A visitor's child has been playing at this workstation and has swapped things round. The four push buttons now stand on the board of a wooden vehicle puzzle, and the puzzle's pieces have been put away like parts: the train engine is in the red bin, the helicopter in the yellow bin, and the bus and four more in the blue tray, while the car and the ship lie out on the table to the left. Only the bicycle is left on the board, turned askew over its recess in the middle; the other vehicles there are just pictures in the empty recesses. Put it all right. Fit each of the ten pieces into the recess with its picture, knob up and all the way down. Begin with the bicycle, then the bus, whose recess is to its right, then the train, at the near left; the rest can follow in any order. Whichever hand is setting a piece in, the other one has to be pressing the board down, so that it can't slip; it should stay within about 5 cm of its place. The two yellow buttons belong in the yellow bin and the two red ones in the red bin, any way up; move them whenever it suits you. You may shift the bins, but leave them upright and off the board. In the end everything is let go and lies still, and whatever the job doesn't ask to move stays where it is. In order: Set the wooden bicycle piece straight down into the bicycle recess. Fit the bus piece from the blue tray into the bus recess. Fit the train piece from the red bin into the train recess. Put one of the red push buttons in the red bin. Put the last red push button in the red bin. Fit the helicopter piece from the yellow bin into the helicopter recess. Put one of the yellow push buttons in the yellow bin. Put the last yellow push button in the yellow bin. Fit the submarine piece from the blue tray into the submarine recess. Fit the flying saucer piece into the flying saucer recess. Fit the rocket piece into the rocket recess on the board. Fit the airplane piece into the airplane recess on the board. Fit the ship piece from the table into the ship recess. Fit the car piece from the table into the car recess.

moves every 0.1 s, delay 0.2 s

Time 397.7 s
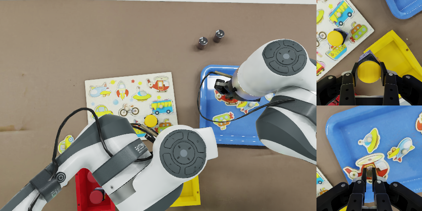C582 R558697284500600499595500469012e646624203 L511684243498600500582501443040e421590170

L520494451
L519494455
L518494459
L517493465500500497490
L517493469500500497490
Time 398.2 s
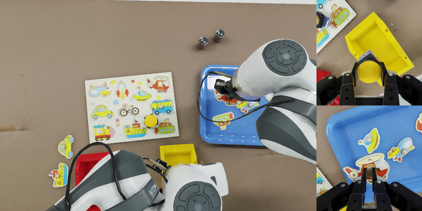C582 R558697284500600499595500469012e646624203 L516684224498600500582502443040e419587163

L516499475500499497490
L515505480500499497490
L513504487500499497490
L511501492499500497490
L511496496500500497490
